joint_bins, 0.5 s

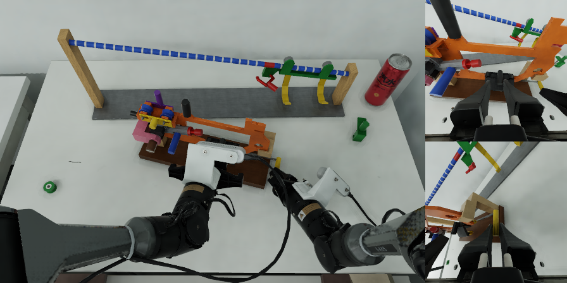R joints 40 99 -12 22 -54 51, 284 -139 54, 82 30 -49, -18 -68 -71, 10. L joints -66 102 -46 -78 -45 37, 304 4 114, 86 -20 -47, -19 -98 6, 25. Camera -4 -7 705, 50 2 -87, 1 -100 -1

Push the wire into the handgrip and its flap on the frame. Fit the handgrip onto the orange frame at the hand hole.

128 128 128 128 128 128 0 126 124 126 110 119 77 71
